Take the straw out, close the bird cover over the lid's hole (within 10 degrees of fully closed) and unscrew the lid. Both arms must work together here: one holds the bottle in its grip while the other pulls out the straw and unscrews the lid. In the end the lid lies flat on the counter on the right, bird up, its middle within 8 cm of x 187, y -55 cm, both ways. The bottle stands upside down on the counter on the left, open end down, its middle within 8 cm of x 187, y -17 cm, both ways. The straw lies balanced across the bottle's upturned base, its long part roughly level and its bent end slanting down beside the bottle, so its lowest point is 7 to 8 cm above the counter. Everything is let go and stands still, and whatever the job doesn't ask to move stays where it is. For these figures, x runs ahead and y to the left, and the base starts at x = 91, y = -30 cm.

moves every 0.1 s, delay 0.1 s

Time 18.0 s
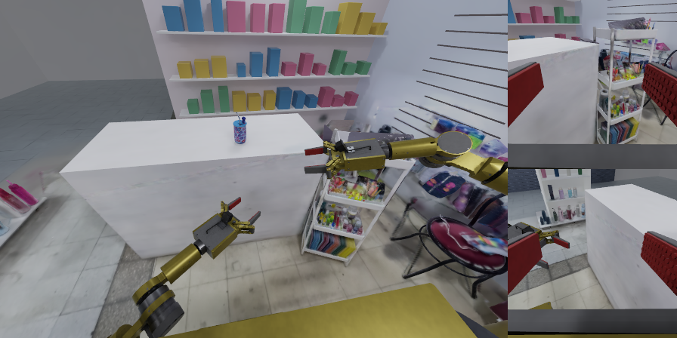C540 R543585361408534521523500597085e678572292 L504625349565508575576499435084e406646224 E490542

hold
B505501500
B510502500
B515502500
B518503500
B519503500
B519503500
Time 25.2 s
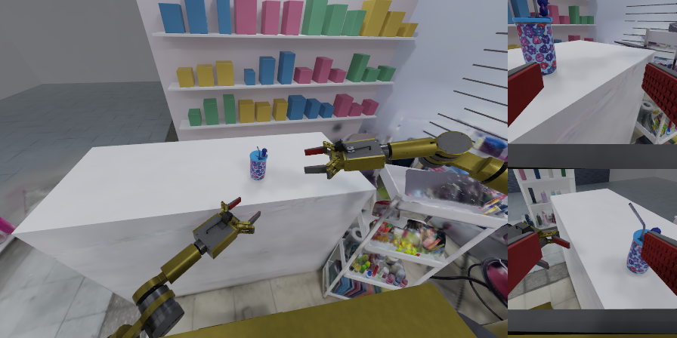C540 R543585361408534521523500597085e678572292 L504625349565507575576499435084e406646224 E490542

B519503500
B519503500
B519504500
B519504500
B519504500
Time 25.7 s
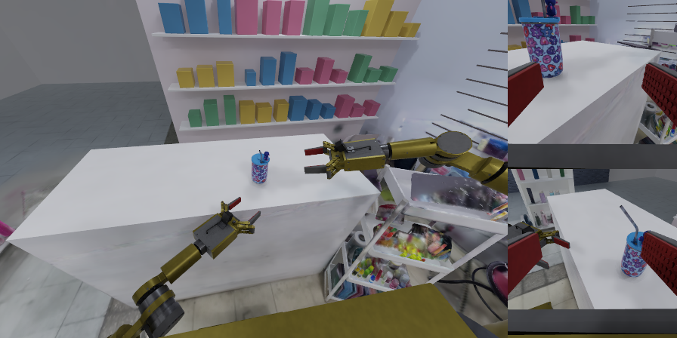C540 R543585361408534521523500597085e678572292 L504625349565507575576499435084e406646224 E490542

B519504500
B519503500
B519503500
B518503500
B518504500
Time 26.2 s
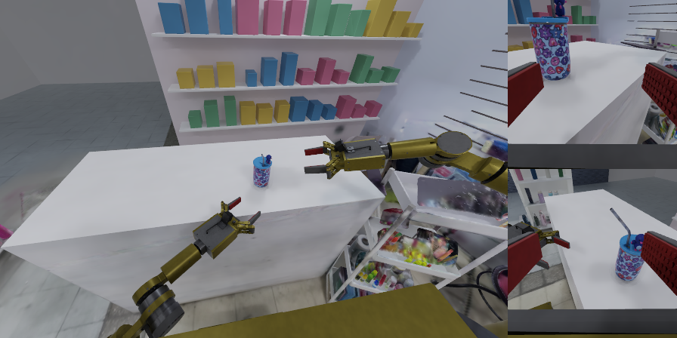C540 R543585361408534521523500597085e678572292 L504625349565507575576499435084e406646224 E490542

B518504500
B519504500
B519504500
B519504500
B519504500
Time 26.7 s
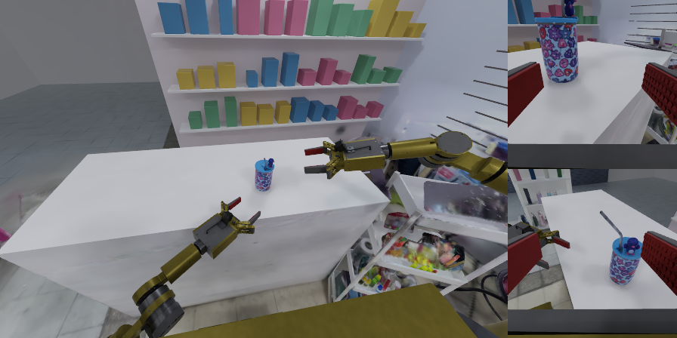C540 R543585361408534521523500597085e678572292 L504625349565507575576499435084e406646224 E490542

B519503500
B519503500
B519503500
B519504500
B519504500
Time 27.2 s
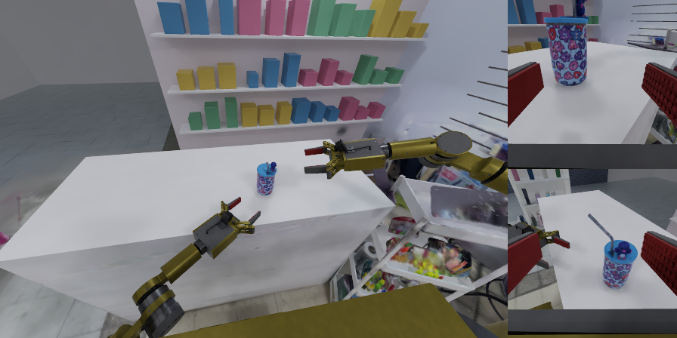C540 R543585361408534521523500597085e678572292 L504625349565507575576499435084e406646224 E490542

B519504500
B518504500
B518503500
B518503500
B519503500
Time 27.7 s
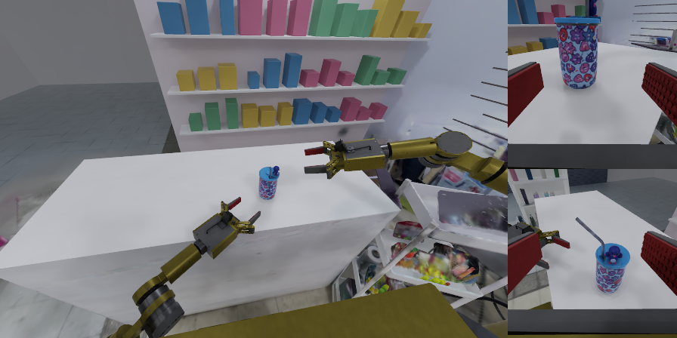C540 R543585361408534521523500597085e678572292 L504625349565507575576499435084e406646224 E490542

B519504500
B519504500
B514503500
B509502500
hold
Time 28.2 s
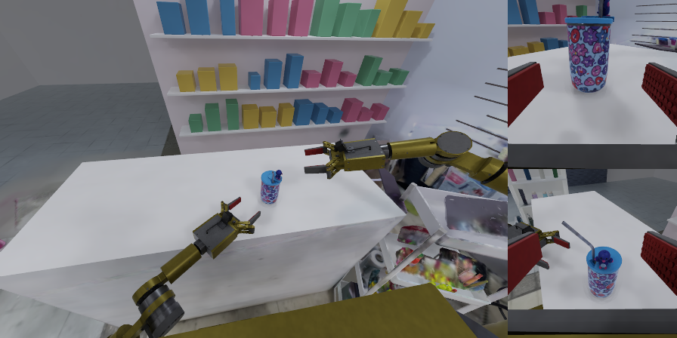C540 R543585361408534521523500597085e678572292 L504625349565507575576499435084e406646224 E490542

hold
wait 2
R498501499504499501494 L502501502501499500500
R496504498509497502494 L504502504501498500500
R493509496517495503483 L508506508500496500500
R491512495524494504488 L512507512501495499500
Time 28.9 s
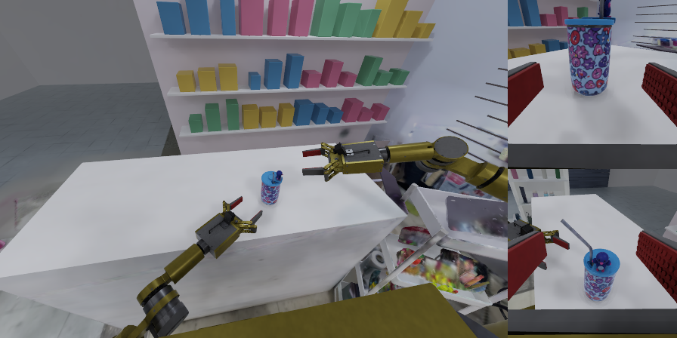C540 R542586361408532521520494598079e677576291 L506625350565506576576500435084e409646223 E490542

R489514493525494505480 L514508514501494499500
R489513493525494506489 L516510515501493499500
R489513493525494506480 L515509515501494498500
R489512495525494506489 L514508514501494499500e528490500
R492507496517496504489 L509507509500496500500
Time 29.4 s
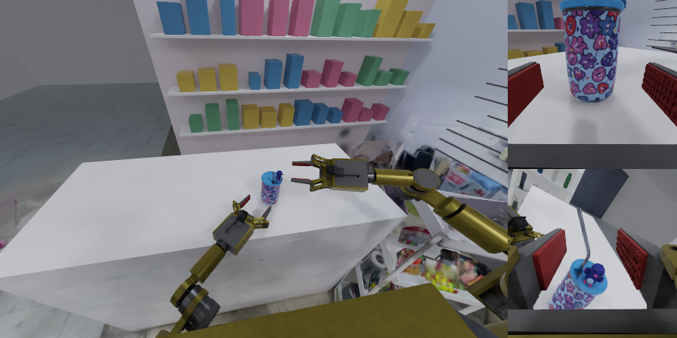C540 R536593357403511520510443581043e666608283 L514629358555503584584500445084e432642216 E490542

R495504497510498503500 L507504506501498502500
R497502499505499502500 L503502503
hold
hold
hold
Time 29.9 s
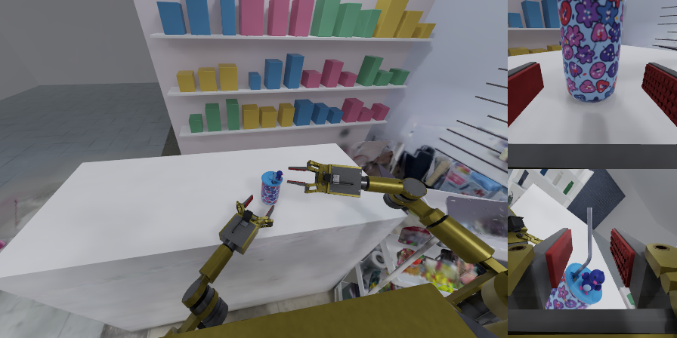C540 R534595356402505519511432573037e659618280 L516632360552503585585500448084e434641219 E490542

R498501501 L501500504
R495501501 L503500507
R490502502501499499500 L507500513500500499500
R486503503 L510500519
R483502503 L511499522
R482501502 L512499522
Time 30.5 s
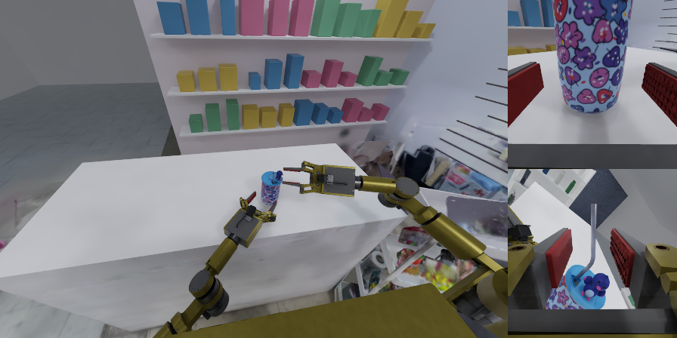C540 R529597357402506518509432573037e657618283 L520632366552503585585498448084e433641228 E490542

R483500502 L512499521e489497537
R483500503 L512499520e490495537
R488500502 L509499514
R493500500 L505499509
R497500500 L502499504e492498514
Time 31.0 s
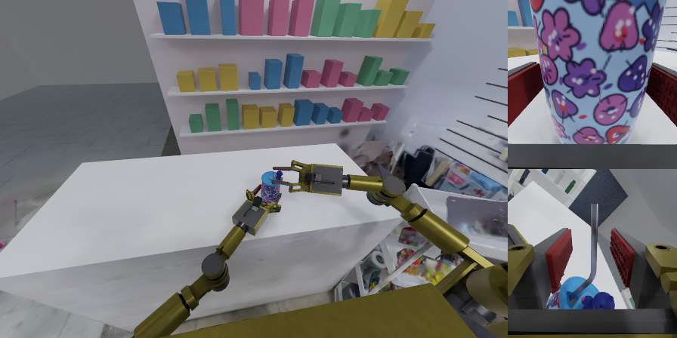C540 R521597358402506518509432573037e654619288 L525632376552503585585499448084e429639244 E490542

Le491499510
R499500500500500500464 L501499500501500500460
R500500500500500500464 L500500500500500500460
R500500500500500500477 L500500500500500501460
L500499500500500500460
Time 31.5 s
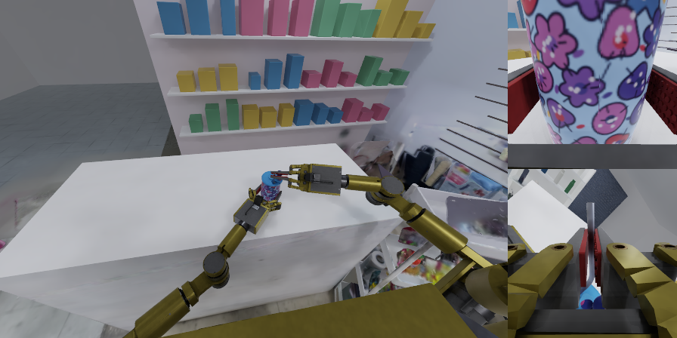C540 R521597359402506518509431572005e653619289 L526632377552503585585500448074e428639247 E490542

L500500500500500500460
L500500500500500500460
hold
hold
hold
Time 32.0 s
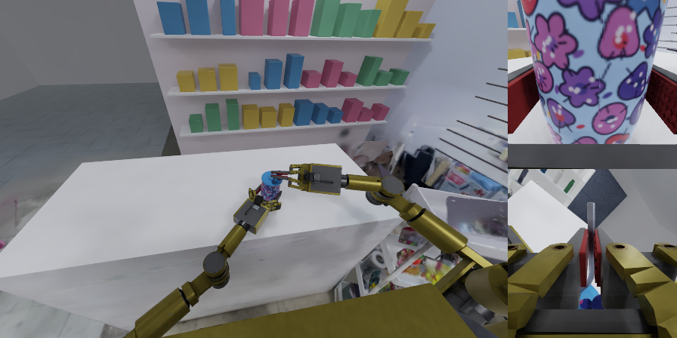C540 R521597359402506518509431572005e653618289 L526632377552503585585499448074e428639247 E490542

hold
R500493500
R500487500
R500474500
R500463500
R501457500
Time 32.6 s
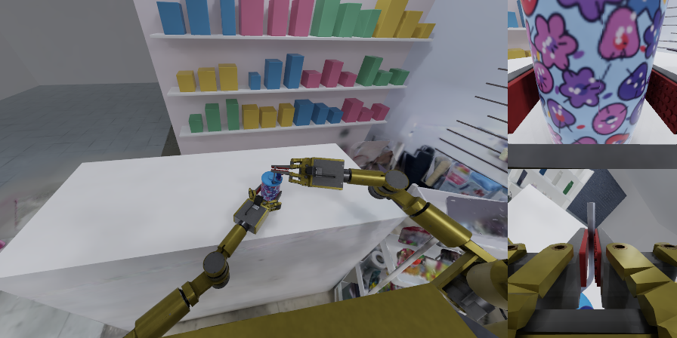C540 R520589359402506518510432573005e655614293 L526632377552503585585499448074e428639247 E490542

R501455500
R500454500
R500453501
R500456501
R500457500
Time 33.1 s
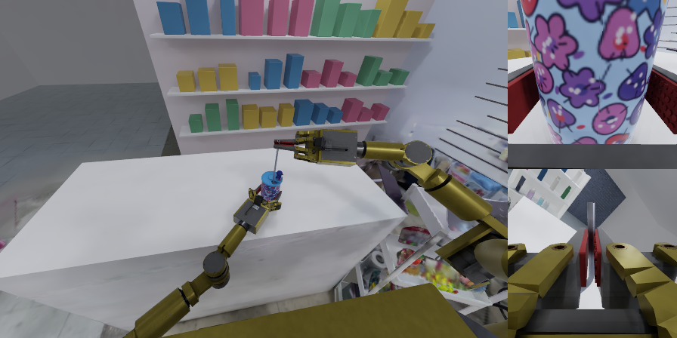C540 R520565359402506518509433573005e659599304 L526632377552503585585499448074e428639247 E490542

R500470500
R501481500
R500491500
R500498500
hold
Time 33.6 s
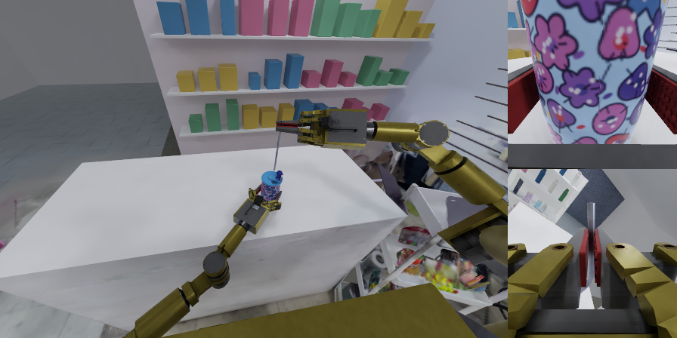C540 R520553359402505518509432573005e660590309 L526632377552503585585499448074e428639247 E490542

hold
R508502501502498495496
R516505502504495491496
R530508504508490483496
R542513505510487475496
R546512505511486474496
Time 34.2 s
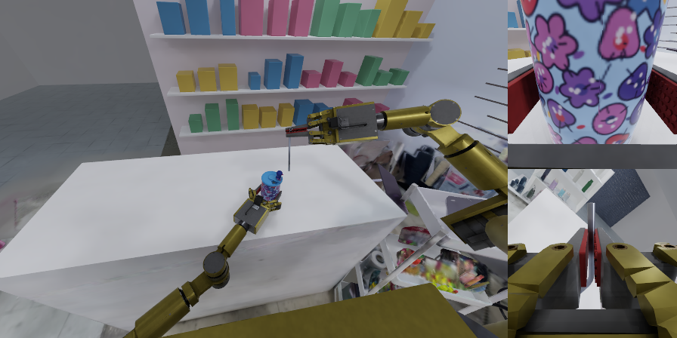C540 R530559359404526507485427567005e660580312 L526632377552503585585499448074e428639247 E490542

R546511506511485474496
R546514506511485473496
R547519506510486473496
R548529507510486474496
R548537506511486474496
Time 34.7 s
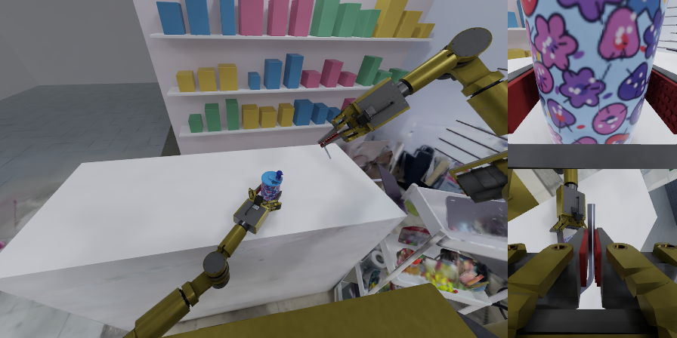C540 R557569361430571492432438540005e655554321 L526632377552503585585499448074e428639247 E490542

R543546504509488477496
R538552504507489481496
R537556503506490482496
R537557503506491483496
R537558503506490483496
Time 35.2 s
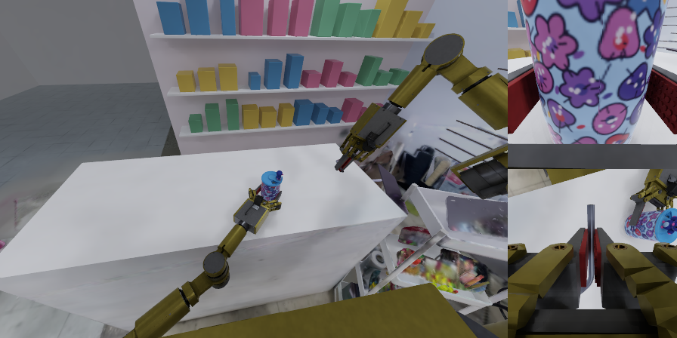C540 R579597364466594493406467513005e653550322 L526632377552503585585499448074e428639247 E490542

R536558503507490482496
R535557503506491483496
R536557502506490483496
R526549501504494488496
R514542499502497493496e501527499
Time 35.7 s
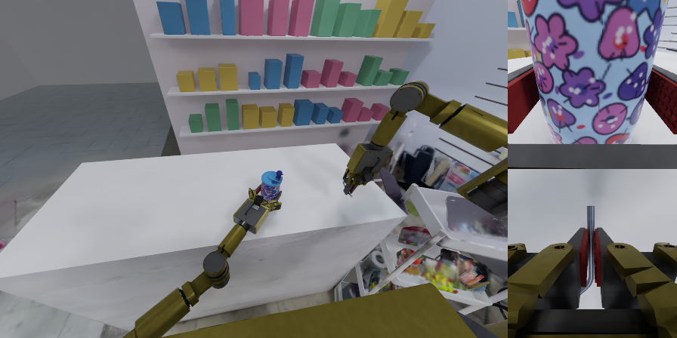C540 R598627366498600502400498494005e657557320 L526632377552503585585499448074e428639247 E490542

R506533499500498497496e500529499
R500527499
R500519499
R501512499
R500506500
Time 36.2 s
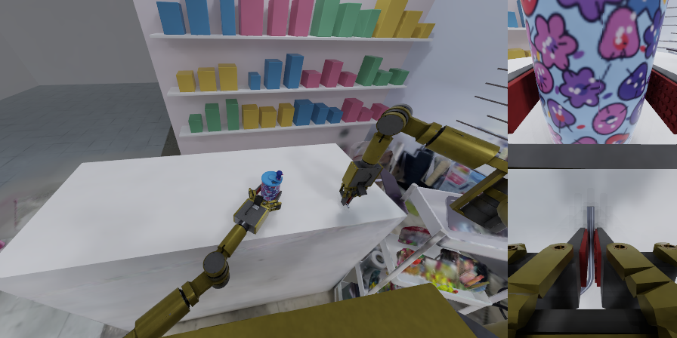C540 R601642366502600503400502492005e658566319 L526632377552503585585499448074e428639247 E490542

R500502499e500507499
R500500499e500506499
hold
hold
R500500500500500500514
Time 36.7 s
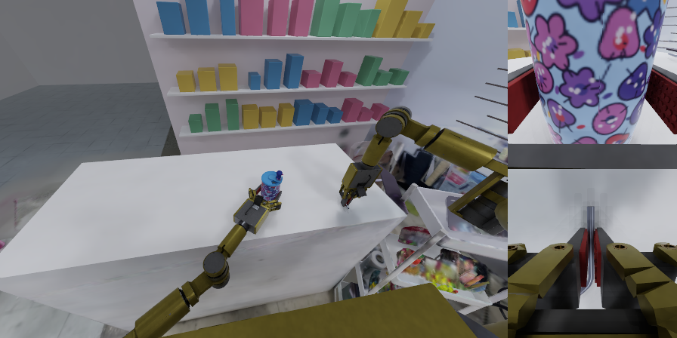C540 R601643366502600503400502492005e658568319 L526632377552503585585499448074e428639247 E490542

R501499501501500500505
R501498500500500500520
R501498500500500500516
R500480500500500500516
R499462499500501500507
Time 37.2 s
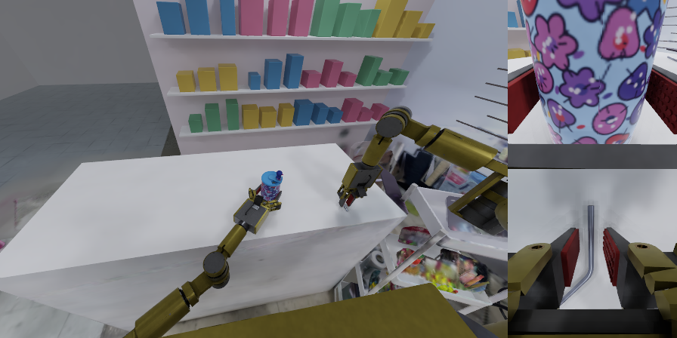C540 R601642365502600502400502492025e657568320 L526632377552503585585499448074e428639247 E490542

R487455502501514501505
R476453503501527501500
R466455505501536501500e466486523
R462457505501542501500
R458459504501543502500
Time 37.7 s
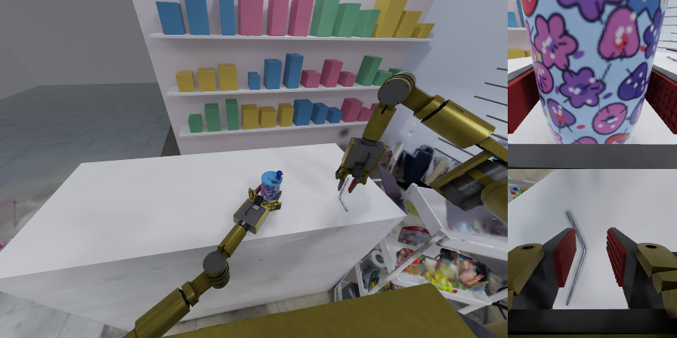C540 R591619366503600501408502539030e646559327 L526632377552503585585499448074e428639247 E490542

R458460504501543502500
R454465504500543501505
R452471504501543501505
R446479504501542501511
R441487504500542501509
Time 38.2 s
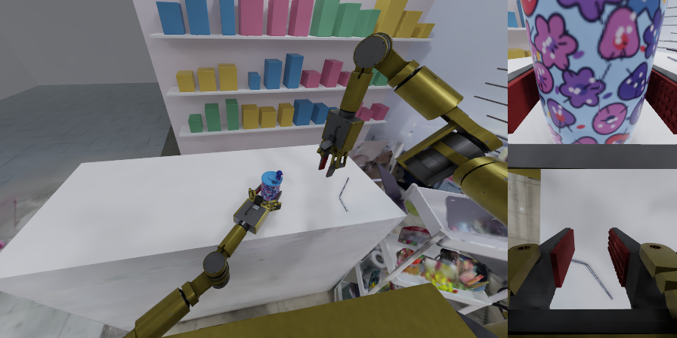C540 R569601368501600500463500593032e625549335 L526632377552503585585499448074e428639247 E490542

R438495504500540501515
R437500503500538500511
R437502503500537500515
R439502503500536500510
R457502501500526500510
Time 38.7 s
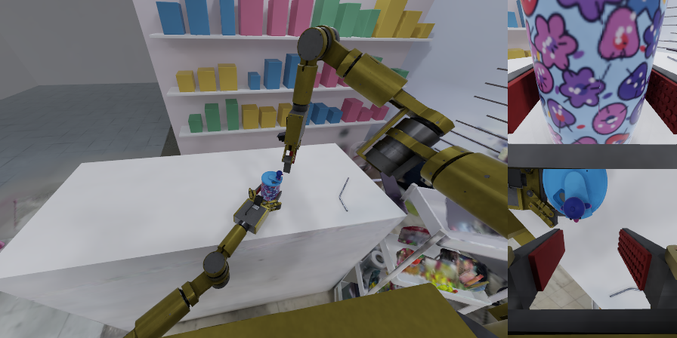C540 R537599371501600499541500591051e594541337 L526632377552503585585499448074e428639247 E490542

R471501500500515500506
R486500501500507500500
R497500499
hold
hold
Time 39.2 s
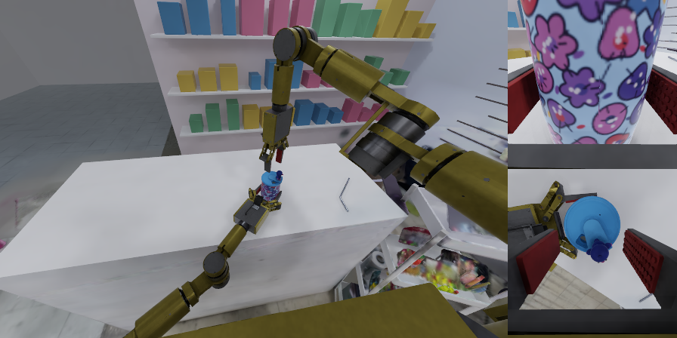C540 R523600372501600500565500576059e580536333 L526632377552503585585499448074e428639247 E490542

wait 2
R500501501500499501494
R500503501500498501494
R500512501500497501484
R500519501500496501490
R500523500500500500495
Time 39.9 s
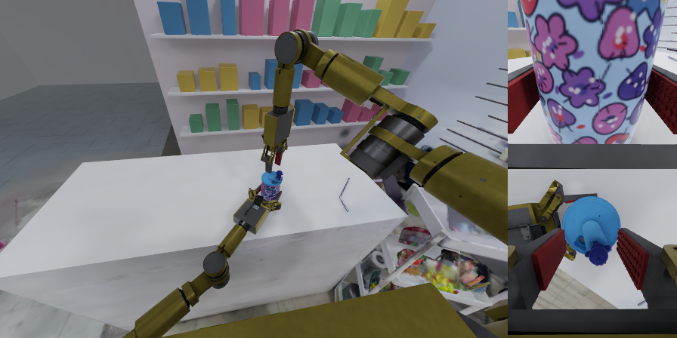C540 R523602372500600500562500578045e582539334 L526632377552503585585499448074e428639247 E490542

R500525500500504500500
R501515500500519500500
R501504500500533500500
R500500500500535500500
R500500500500535500500
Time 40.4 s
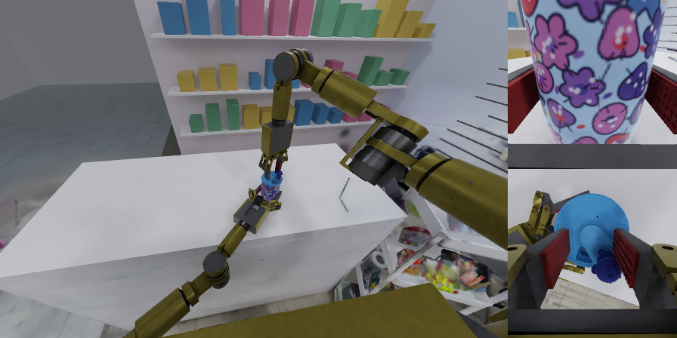C540 R523610372500600500586500551041e584545336 L526632377552503585585499448074e428639247 E490542

R500500500500535500500
R500501500500536500500
R500501500500535501500
R500500500500534501500
R500500500500525500500
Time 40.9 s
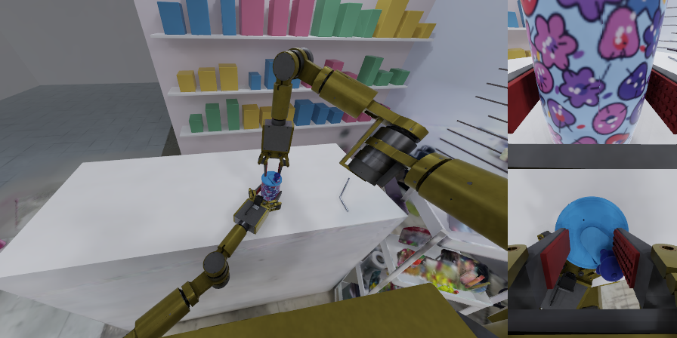C540 R523610372500600501598500483041e584545336 L526632377552503585585499448074e428639247 E490542

R500500500500515500500
R499500500500507500500
hold
hold
hold
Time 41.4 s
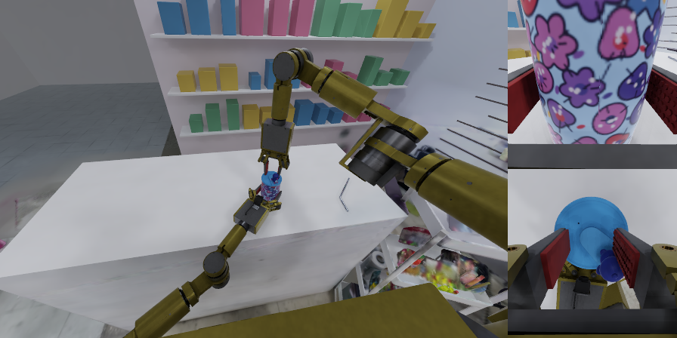C540 R523610372500600501593500463041e583545336 L526632377552503585585499448074e428639247 E490542

hold
R500501500500499500512
R500502500500499500512
R500502500500498500527
R500503499499497500521
R500504499499498500526
